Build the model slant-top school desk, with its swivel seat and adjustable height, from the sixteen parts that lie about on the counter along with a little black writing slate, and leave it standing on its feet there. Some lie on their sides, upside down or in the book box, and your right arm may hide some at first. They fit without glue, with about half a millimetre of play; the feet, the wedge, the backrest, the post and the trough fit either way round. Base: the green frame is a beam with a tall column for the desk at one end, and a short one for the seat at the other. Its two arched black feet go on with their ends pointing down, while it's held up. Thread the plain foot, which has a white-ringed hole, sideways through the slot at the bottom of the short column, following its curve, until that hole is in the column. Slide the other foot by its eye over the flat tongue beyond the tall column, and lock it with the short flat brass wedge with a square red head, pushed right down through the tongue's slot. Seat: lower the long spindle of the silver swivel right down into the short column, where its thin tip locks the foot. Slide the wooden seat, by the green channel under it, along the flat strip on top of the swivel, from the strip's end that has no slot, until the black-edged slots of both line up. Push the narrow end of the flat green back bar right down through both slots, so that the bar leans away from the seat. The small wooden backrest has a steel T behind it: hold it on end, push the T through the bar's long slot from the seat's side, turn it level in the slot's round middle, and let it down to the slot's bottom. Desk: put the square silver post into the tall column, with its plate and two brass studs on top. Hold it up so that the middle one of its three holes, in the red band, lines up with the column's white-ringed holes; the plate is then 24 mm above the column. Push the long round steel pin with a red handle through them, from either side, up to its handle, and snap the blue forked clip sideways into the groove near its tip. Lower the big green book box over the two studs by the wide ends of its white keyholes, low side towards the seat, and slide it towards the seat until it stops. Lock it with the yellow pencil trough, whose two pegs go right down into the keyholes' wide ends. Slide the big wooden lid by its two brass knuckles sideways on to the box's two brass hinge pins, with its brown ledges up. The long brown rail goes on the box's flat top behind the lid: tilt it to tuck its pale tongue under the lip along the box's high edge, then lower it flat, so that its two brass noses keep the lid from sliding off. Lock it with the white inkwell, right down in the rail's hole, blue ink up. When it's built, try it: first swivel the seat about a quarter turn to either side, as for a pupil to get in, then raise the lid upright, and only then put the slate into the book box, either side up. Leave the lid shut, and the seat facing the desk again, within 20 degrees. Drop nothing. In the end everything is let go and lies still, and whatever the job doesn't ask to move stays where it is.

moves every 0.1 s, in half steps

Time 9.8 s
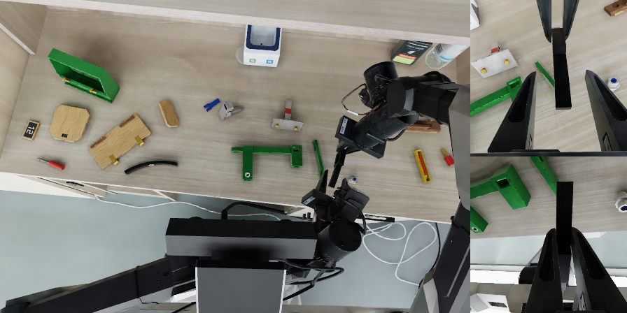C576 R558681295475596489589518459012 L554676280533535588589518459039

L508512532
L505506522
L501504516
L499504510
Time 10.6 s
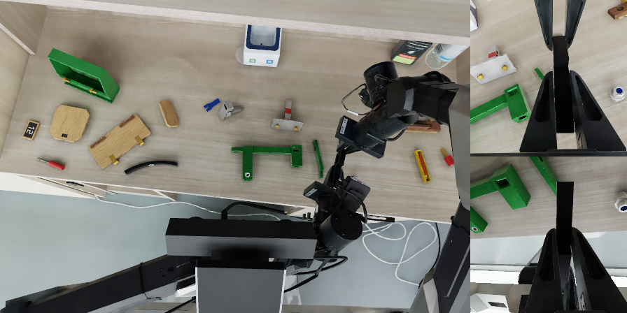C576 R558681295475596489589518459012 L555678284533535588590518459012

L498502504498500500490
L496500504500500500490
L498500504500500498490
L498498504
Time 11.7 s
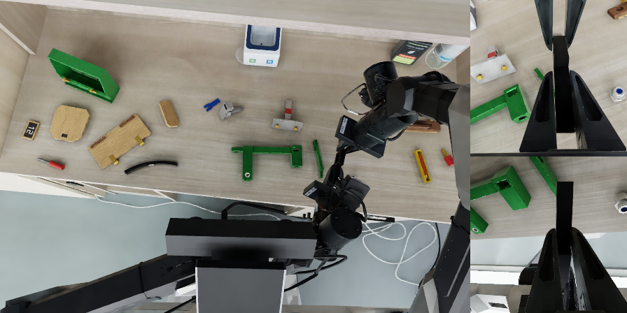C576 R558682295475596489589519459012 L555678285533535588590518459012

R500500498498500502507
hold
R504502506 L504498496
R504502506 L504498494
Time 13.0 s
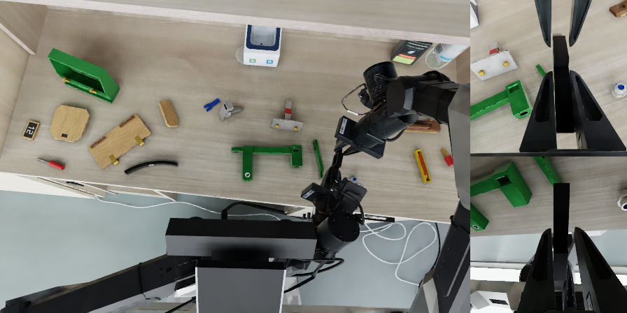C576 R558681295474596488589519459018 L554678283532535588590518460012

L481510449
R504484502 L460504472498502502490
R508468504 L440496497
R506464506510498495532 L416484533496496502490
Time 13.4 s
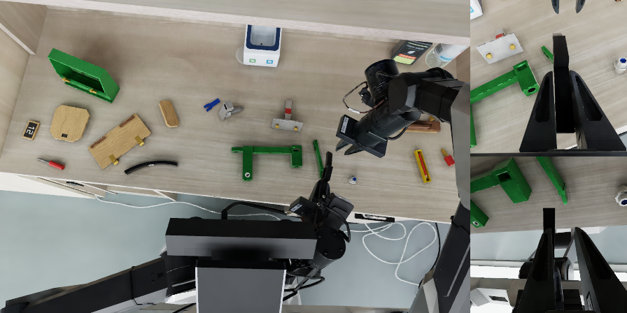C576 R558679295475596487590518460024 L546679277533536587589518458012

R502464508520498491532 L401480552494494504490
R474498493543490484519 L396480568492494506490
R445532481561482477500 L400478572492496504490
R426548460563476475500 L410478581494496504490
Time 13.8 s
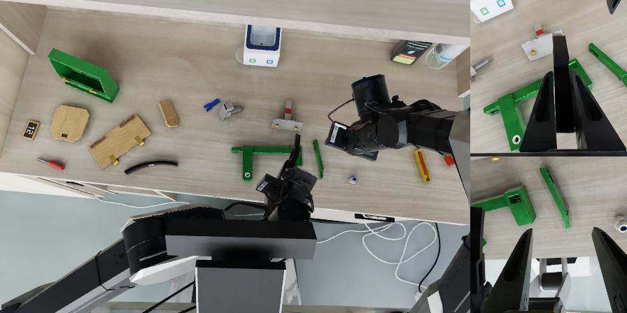C576 R556680297487598514594517469049 L530676287531541586589519459012

R428550458563476475500 L419478591494494504490
R428554458565476474500 L436478602494494506490
R427560456567476472500 L446478607494494506490
R437560455555478475500 L462478612494494506490
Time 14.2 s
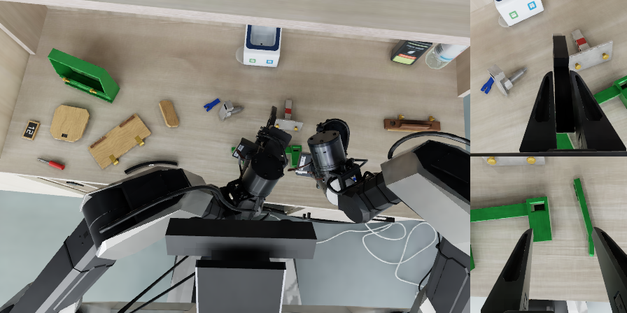C576 R544687295499584553599510487049 L517673304527547584589521460012

R446558457545482477500 L472474618494494504490
R466550462527488484500 L482476605496496502490
R482542469508492492500 L485480589
R497526484498496494500 L491488553
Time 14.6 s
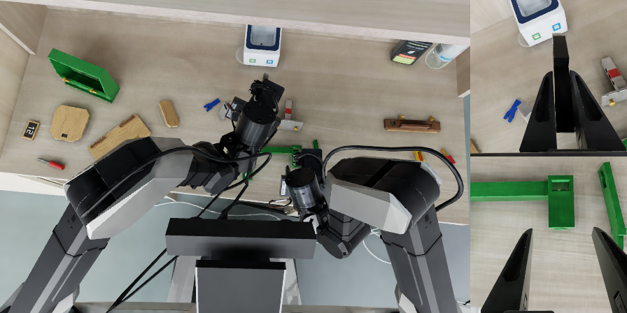C576 R537695289502572570600501496049 L513667325524549584590521462012

R500508498 L495498524500498500490
L500506508
L500506506
L498504504
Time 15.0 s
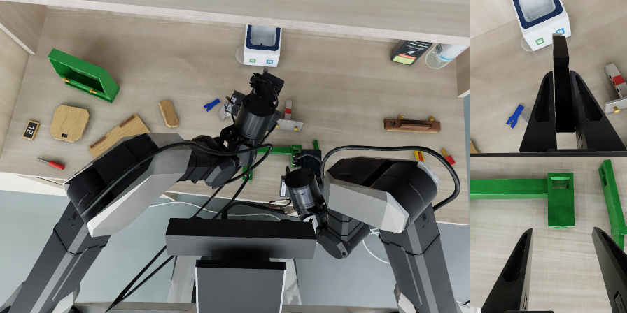C576 R537696289502572570600500497049 L513667327524550584590521462012

L498504502
L498504502
L498506502
L498504502
L498504502
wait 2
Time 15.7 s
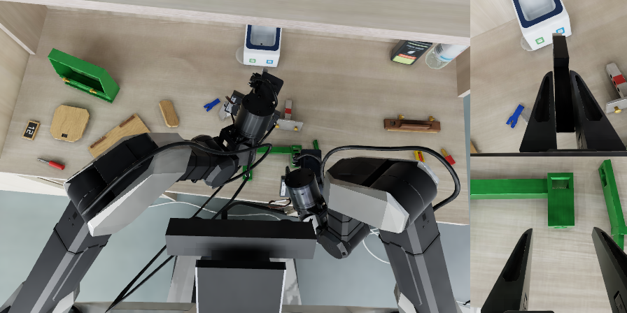C576 R537696289502572570600500497049 L513668327524550583590522462012

hold
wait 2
R500510508
R501518518502500502500
R502528528
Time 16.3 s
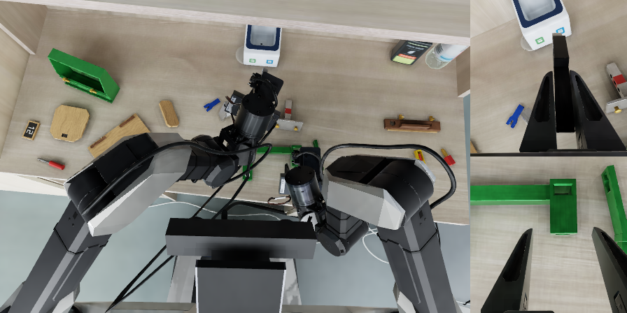C576 R536697291501571571600501497049 L513668327524550583590522462012

R504536530
R503532526
R505526520
R503518512
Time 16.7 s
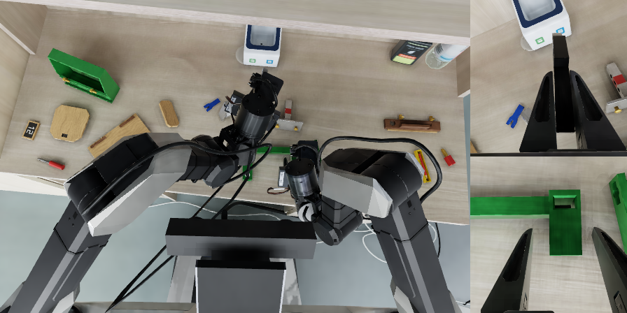C576 R537702296502571571600501497049 L513668327524550583590522462012

R502514508
R502510504
R502506504
R502504502500500500460
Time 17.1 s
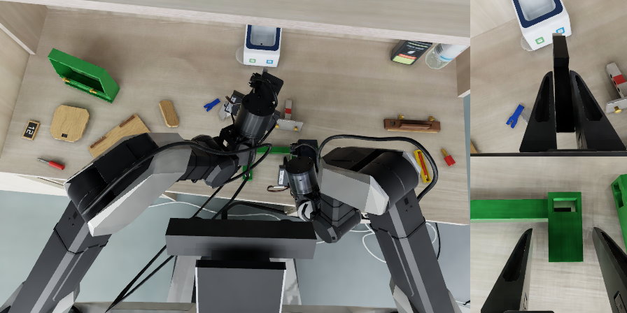C576 R537703297502571571600501497042 L513668327524550583590522462012

R500502502500500500460
R500502500500500500465
R500502500500500500475
R500502500500500500475
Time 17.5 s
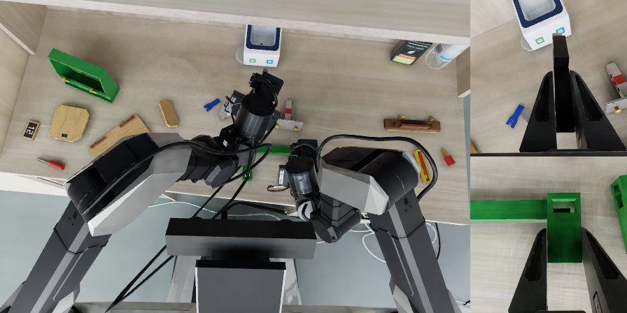C576 R537703297502571571600501497026 L513668327524550583590522462012

R500502500500500500475
R500492500
R500480500
R500462500
R500446502
R498452508
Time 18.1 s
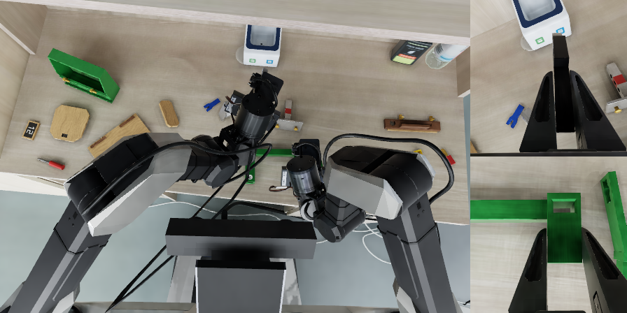C576 R538702295504574568600498497026 L513668327524550583590522462012

R493464512508500506490
R491478511506500504490
R492484506
R492484506504502504490
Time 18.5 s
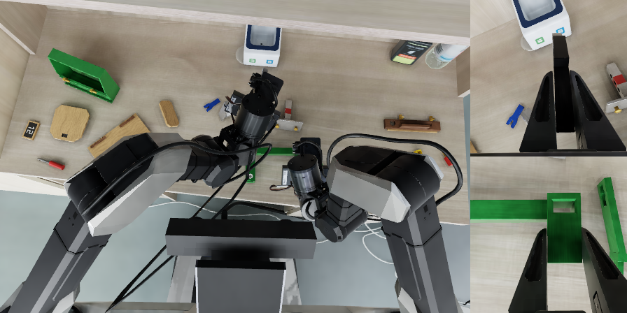C576 R538699295503573568600498497026 L513668327524550583590522462012

R493480510506502506490
R495484510506500504490
R496490506
hold
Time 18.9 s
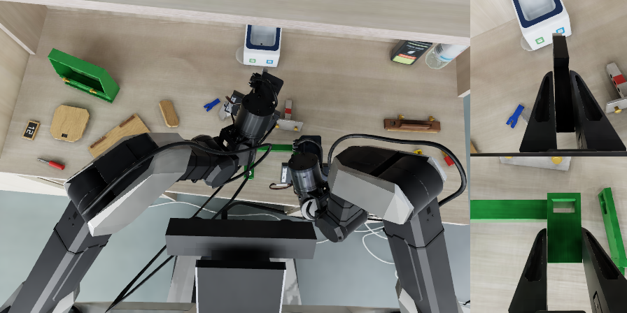C576 R538697297502571570600500497026 L513668327524550583590522462012

hold
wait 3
R510486495499488490490 L491498474
R520472493499478480490 L479496447
R532450492498464470490 L467494410502504498490
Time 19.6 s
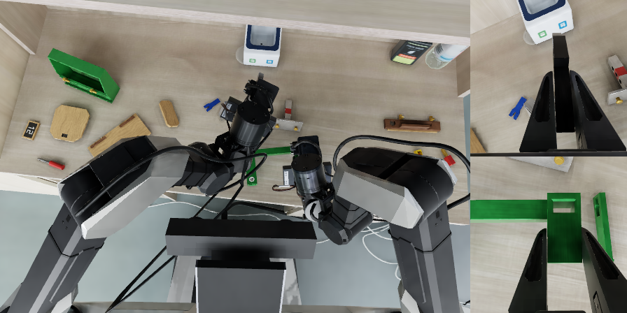C576 R539694295500572569599489511026 L510667322524549584590522462012

R542436492498454460490 L466488388504506494490
R546426497500452460490 L465490376502506496490
R542424500500452460490 L467492374502506496490
R536426500500454460490 L477488373504508494490
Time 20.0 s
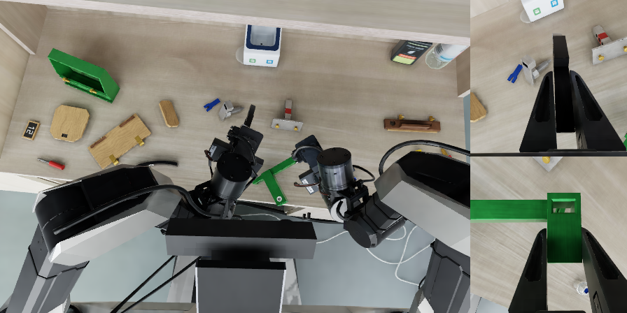C576 R546682293498575567580461546026 L504665300528546585590519460012

R530428500500454460490 L485490373504510494490
R520432505502452462490 L507488373504510494490
R515434509502452462490 L525488374506510492490
R507440512500452460490 L540488396506510492490
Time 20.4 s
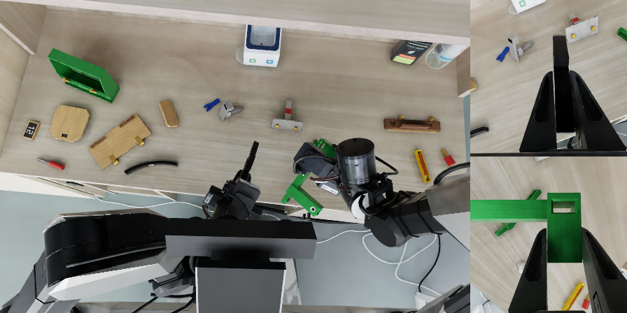C576 R549671293496577564542443571026 L505662277534541585589516457012

R501444514500450460490 L545496415504510494490
R489448517500450460490 L529498452502506496490
R481454517500450460490 L515498477
R469460520500450458490 L506496492
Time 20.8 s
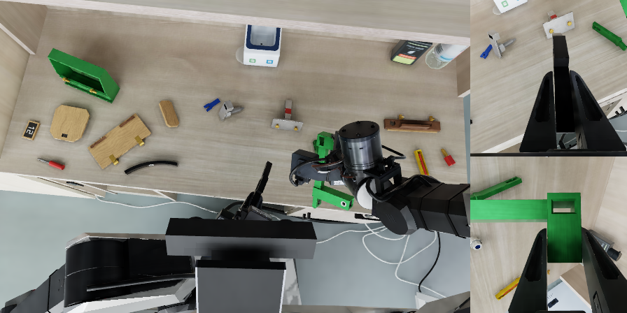C576 R548662296497579562496438579026 L510663269537540584587516453012

R461466522498450458490 L504496496
R449474525498448458490 L504498496
R443480525498448456490 L504498496
R433488526495448454490 L502498496
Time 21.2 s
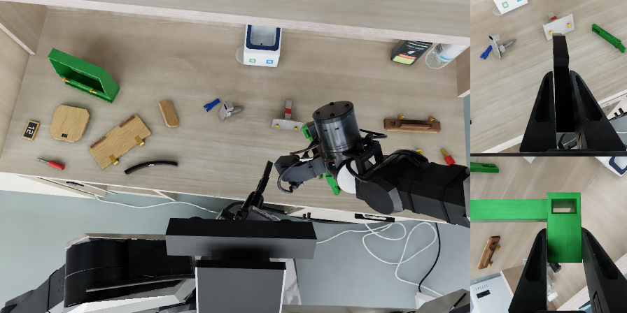C576 R538656301498580560450447569026 L510662269537539584587516454012

R425492528495448454490 L500498496
R418496533495448454490
R414502533493446454490
R408506535493446454490
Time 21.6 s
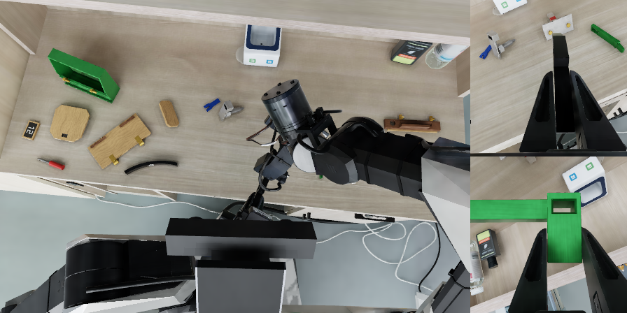C576 R525653306500581559418466547026 L510662268538539584587515454012

R406508535495448452490
R415512529496456458490
R427516522496464466490
R459516512497478478490
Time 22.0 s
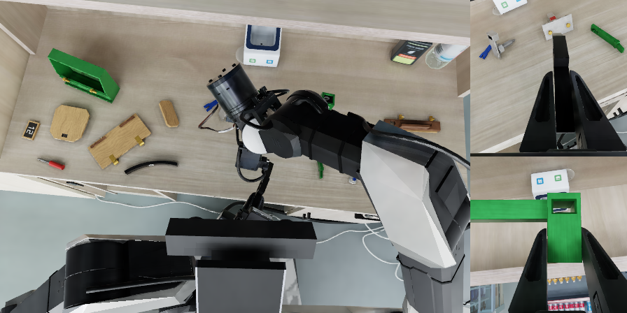C576 R509652313503581558402490519026 L510662268538539584587515454012

R482514505497490488490
R498510500498496492490
R500506500500496492490
R502504500500496494490
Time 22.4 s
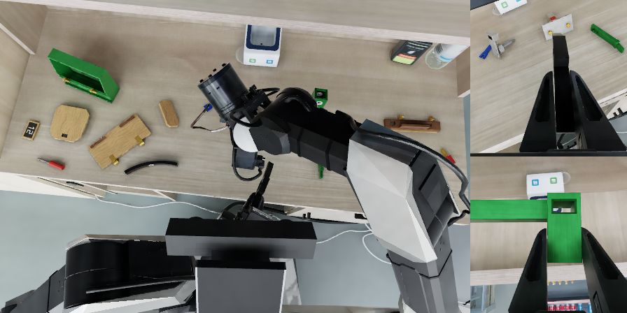C576 R506653314504582558401495514026 L510662268538539584587515454012

R502504498
R502504500
R504504500
R502504500
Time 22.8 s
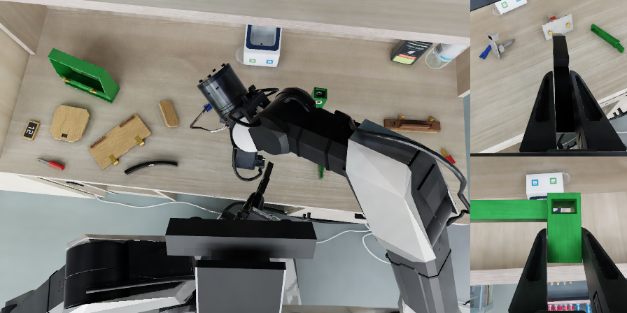C576 R506653314504582558401496513026 L510662268538539584587515454012

R504502500
R502502500
hold
hold
L525502511502498498490
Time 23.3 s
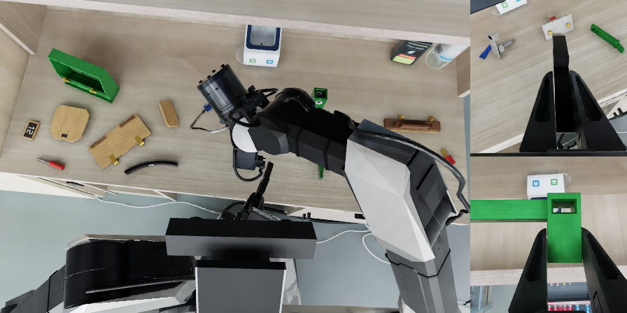C576 R506653313505582557401496513026 L510662268538539584587515454012

L549506519502494498490
L580508532504490496490
L595510543506488494490
L601506553506486494490
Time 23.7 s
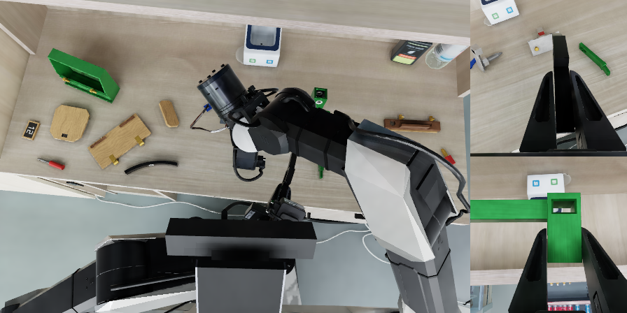C576 R506653313505582557401497513026 L526663274534536587591513460012

L599506555506484494490
L597498561508484492490
L596496565508482492490
L582492572507480490490
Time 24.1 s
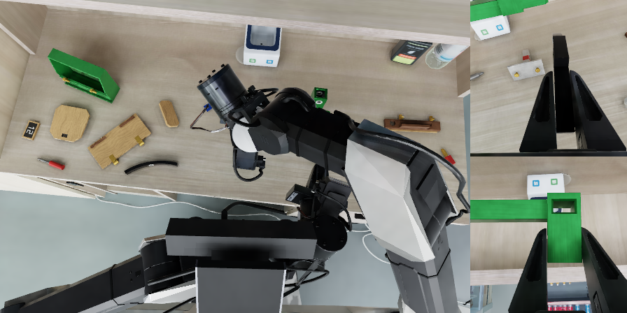C576 R506653313505582557401496513026 L543663283526531591594511469012

L574486576507478488490
L544482580507476488490
L522480581509476487490
L500488568506482492490
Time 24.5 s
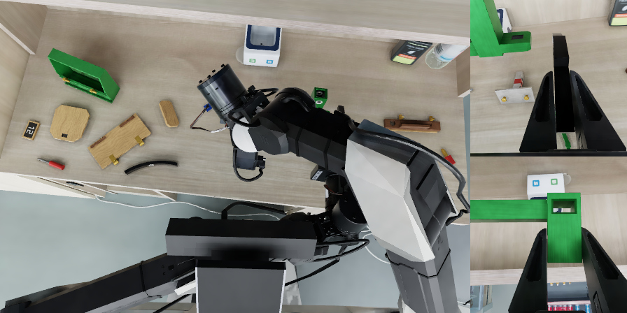C576 R506653313505582557401497513026 L553659296515525596598505483012

L485498551504490496490
L484502529
L489500517
L494500508
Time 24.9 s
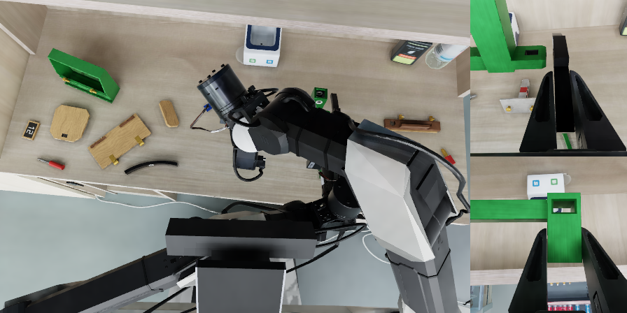C576 R506653313505582557401497513026 L550659302512524596599504487012

L496498508
L498498506
L498498506
L496500506
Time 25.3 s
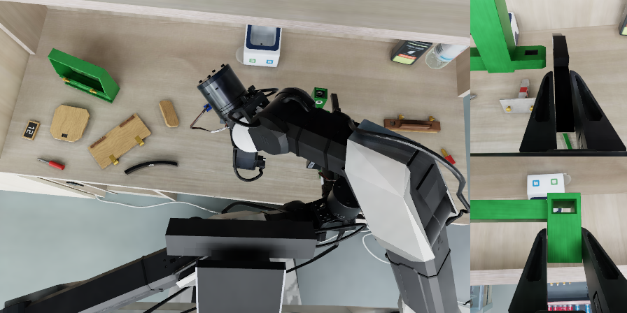C576 R506653313505582557401497513026 L550659302513524596599504486012

L496500506
L498498506
hold
hold
